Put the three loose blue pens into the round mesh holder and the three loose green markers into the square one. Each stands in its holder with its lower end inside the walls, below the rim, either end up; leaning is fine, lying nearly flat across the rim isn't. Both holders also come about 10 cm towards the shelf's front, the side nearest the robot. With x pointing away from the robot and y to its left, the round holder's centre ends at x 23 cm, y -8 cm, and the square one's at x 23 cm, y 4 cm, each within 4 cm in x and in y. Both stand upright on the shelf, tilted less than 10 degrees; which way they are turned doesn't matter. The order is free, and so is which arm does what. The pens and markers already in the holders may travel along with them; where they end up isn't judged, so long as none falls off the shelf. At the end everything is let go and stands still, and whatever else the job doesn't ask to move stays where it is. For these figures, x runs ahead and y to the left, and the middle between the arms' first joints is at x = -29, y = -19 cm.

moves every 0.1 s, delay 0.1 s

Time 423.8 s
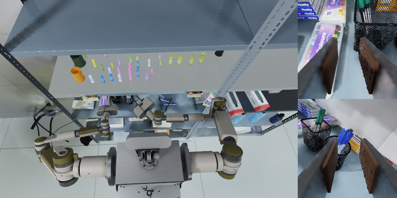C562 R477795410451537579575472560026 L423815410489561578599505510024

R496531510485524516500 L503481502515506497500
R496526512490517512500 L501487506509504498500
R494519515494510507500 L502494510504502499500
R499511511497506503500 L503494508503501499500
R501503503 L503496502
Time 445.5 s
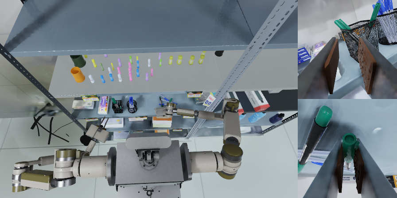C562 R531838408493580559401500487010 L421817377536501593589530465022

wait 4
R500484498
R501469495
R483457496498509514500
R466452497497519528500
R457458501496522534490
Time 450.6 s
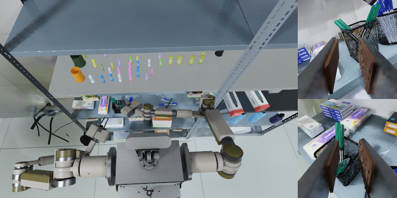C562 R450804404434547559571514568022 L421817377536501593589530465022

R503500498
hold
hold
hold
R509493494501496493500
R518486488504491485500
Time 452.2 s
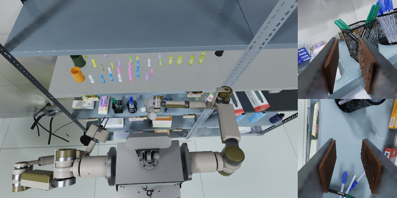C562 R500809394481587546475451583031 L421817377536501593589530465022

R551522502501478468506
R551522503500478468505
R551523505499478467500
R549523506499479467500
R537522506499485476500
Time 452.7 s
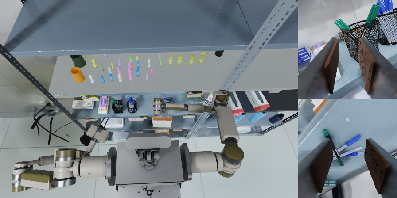C562 R532822399522583551417489554038 L421817377536501593589530465022

R524522505499491485500
R512513502499496493500
R503505499
hold
hold
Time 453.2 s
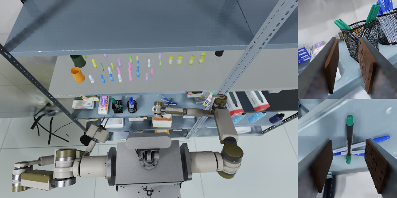C562 R538829400529580552412501548038 L421817377536501593589530465022

R501508503500500500495
R503515507500500500495
R504518507500501500495
R504519507500501500495
R503514504499500500495
R503509502499500500495
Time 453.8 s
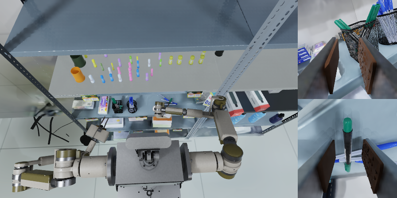C562 R539836404529580552412500548031 L421817377536501593589530465022

R502506502500500500495
R501504502500500500495
R500502501500500500495
R500501500500500500495
R500501499500500500495
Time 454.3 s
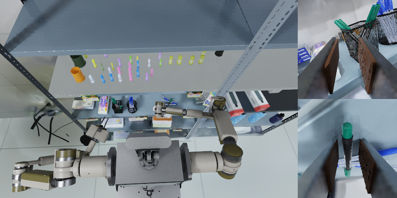C562 R539838405529580552412500548023 L421817377536501593589530465022

R500500500500500500495
R500500500500500500495
R500500500500500500495
R500500500500500500495
R500500500500500500495
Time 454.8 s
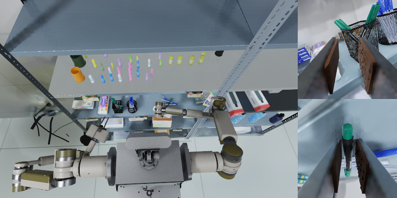C562 R539838405529580552412500548014 L421817377536501593589530465022

R500500500500500500495
R500500500500500500495
hold
hold
hold
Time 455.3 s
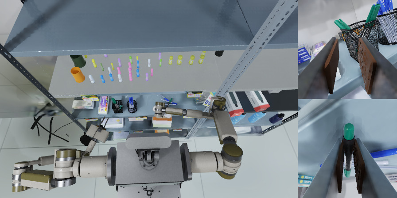C562 R539838405529580552412500548011 L421817377536501593589530465022

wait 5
R500485498
R499471496
R481462497503504511500
R463457497507508522500
R454461504508511529490
R449468510507513533490
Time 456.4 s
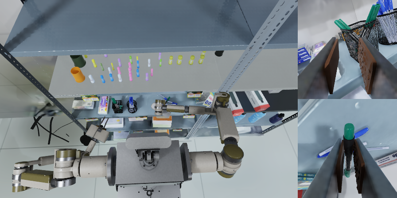C562 R528822403514583554420478555010 L421817377536501593589530465022

R447469514506514535491
R447471515504514535491
R448471516503514535491
R447471517503513535491
R447472517502513535491
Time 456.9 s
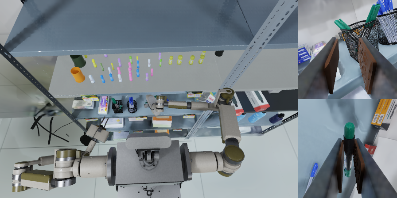C562 R499806409475576560470435569010 L421817377536501593589530465022

R448473516500512535491
R446473514498511534491
R446474514497510534491
R444474507493509534491
R445475500490508533491
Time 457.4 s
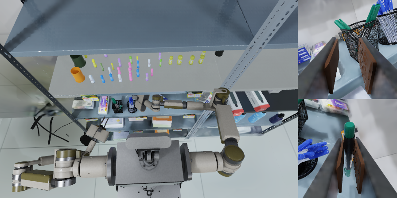C562 R470790416445552566532440574010 L421817377536501593589530465022

R445480484485506533491
R446486471481505533491
R463498475485503523491
R477509480490501514491
R489507489494501507491
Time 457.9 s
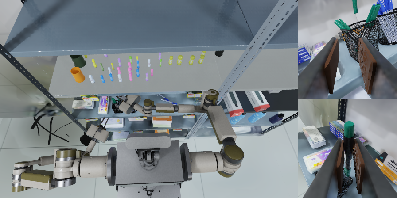C562 R445783406428536559559489580010 L421817377536501593589530465022

R497502496
hold
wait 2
R500508501500500499491
R500517502499500497491
R498524503498501495491
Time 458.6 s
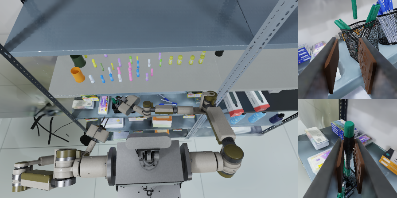C562 R444788405428538559560492579010 L421817377536501593589530465022

R496528505497501493491
R494528504496500492491
R493528505496501491491
R494521504497501493491
R495515502498500495491
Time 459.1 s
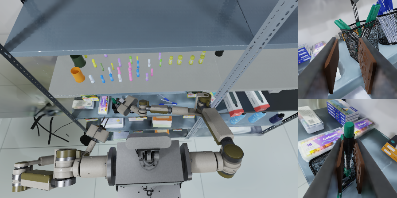C562 R442801408435550557560488579010 L421817377536501593589530465022

R497510502499500496491
R498506500
R499502500
hold
hold
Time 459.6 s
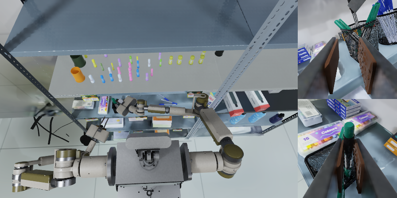C562 R441805409437553557560486579010 L421817377536501593589530465022

hold
R500500500499501500514
R500500499499501500512
R502498497501500500500
R504496496
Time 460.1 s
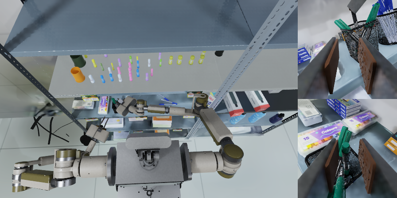C562 R441805408438553557560486579023 L421817377536501593589530465022

R511491491502500503500
R517487484503500504500
R517490485503500503500
R512491487502500503500
R508496494
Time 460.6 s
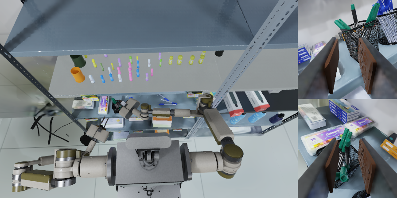C562 R446800402434548559560486579023 L421817377536501593589530465022

R502500499
hold
hold
R504499489500500501500
R508498477500499503500
R523496471499497505500 L513493504497498495500
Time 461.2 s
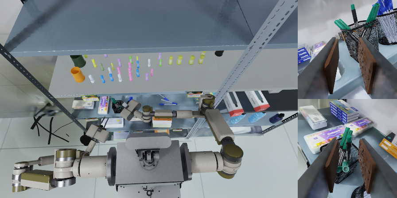C562 R449798398433546559560486579023 L421817377536501593589530465022

R538494472499497505500 L526486508494497489500
R549499480500500506500 L544477512490495482500
R552505485500502507500 L554471515487494478500
R552514486502504507500 L560468516486495476500
R550519485504506507500 L559469517485495476500
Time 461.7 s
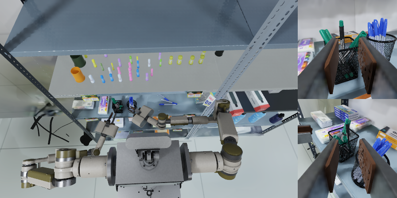C562 R470797387427537558560493580023 L439807384528507596596498472022

R547523483503507506500 L560470518484495475500
R544526482503507506500 L561471517484495475500
R544524482504507506500 L564476518480495474500
R544524481503507505500 L566481519476496473500
R545523481503506505500 L563497518471496473506
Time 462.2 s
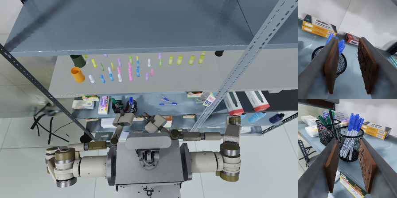C562 R494807379431522569570496571023 L470795395525527593585447492022

R545522479503506505500 L563508517467496473506
R546519478503506504500 L555520517465496475505
R546517476502506505500 L549530516464495476500
R538514480502505504500 L543532517464494478505
R528512484501503502500 L540535516463494478500
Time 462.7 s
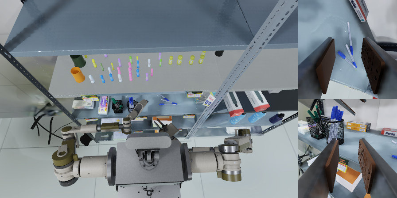C562 R518815369437511577578500563023 L499806405540563566546423545032

R514507492 L534532516464492479500
R504502498 L529532517463490480500
L527526514465489480506
L523520513467488483506
L524514511469488484500
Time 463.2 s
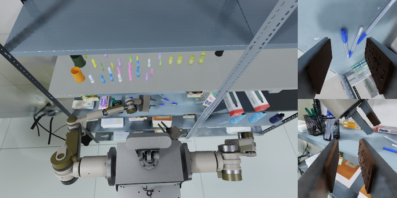C562 R524818366439510579579500561023 L515824413563573527506460592039

L522512512471488485500
L519511507478491489500
L515510506486493493500
L509506502493497497500
L503501500
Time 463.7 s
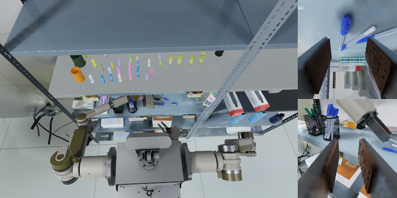C562 R524818366439510579579500561023 L525830418576564512485499599040

hold
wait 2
L504506499500500500495
L508512497500501500495
L510515497500501500495
L511515499500500500495
